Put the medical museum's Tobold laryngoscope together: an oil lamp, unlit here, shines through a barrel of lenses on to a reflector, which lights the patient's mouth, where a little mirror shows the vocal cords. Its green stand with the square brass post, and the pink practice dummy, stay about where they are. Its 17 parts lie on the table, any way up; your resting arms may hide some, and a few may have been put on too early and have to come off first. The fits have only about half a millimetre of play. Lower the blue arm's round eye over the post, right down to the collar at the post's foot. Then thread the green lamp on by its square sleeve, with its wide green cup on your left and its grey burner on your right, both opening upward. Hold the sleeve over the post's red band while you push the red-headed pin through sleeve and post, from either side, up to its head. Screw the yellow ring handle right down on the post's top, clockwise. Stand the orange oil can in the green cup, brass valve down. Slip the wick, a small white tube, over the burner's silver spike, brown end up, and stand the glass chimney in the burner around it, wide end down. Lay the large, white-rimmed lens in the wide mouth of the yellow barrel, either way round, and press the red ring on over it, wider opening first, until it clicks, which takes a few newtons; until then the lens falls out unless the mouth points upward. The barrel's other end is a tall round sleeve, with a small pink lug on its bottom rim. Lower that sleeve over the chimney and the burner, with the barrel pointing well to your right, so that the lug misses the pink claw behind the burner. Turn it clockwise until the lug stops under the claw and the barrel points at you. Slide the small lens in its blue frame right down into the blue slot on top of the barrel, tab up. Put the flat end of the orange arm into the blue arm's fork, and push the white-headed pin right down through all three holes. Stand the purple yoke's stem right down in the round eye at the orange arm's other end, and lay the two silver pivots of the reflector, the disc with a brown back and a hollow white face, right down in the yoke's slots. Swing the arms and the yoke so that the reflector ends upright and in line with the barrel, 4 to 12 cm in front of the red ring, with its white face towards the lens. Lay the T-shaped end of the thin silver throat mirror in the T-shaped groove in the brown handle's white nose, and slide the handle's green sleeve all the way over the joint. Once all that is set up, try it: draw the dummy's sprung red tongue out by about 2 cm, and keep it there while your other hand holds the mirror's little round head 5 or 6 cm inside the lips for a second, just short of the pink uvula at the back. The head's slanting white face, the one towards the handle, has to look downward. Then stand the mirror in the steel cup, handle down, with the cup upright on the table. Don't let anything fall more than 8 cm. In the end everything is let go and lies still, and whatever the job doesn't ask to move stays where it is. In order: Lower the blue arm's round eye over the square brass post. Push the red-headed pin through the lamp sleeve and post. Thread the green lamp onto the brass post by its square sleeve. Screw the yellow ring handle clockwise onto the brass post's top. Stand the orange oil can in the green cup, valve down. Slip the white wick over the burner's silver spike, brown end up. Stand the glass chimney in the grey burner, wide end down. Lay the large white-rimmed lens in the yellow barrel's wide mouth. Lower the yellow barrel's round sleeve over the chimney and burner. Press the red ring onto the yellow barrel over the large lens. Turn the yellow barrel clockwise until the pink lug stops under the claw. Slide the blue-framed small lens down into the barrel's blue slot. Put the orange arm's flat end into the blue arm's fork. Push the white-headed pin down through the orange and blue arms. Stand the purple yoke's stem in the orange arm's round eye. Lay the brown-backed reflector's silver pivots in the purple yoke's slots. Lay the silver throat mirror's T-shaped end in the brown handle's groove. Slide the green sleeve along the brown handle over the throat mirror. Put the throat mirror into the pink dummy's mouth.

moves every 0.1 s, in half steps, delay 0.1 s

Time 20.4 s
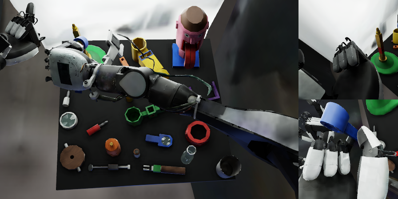C568 R457671342487597521599514495009 L416651373481466592563568538097

R533566468478522509494
R523552481490516504494
R513558481486516505494
R507566478480518507494
R503556478484514505494
